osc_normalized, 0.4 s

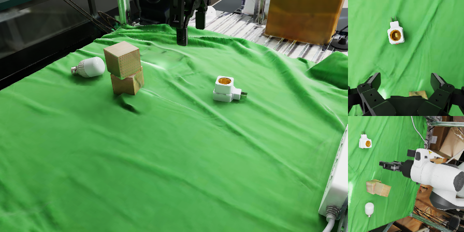R 590 -34 162, 0 -1 -100, -100 -9 0, 85. Camera 69 -334 418, 65 44 -62, 54 -84 -3

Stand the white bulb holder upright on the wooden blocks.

[0.105, -0.247, -0.173, 0.010, 0.000, 0.143, -0.99]
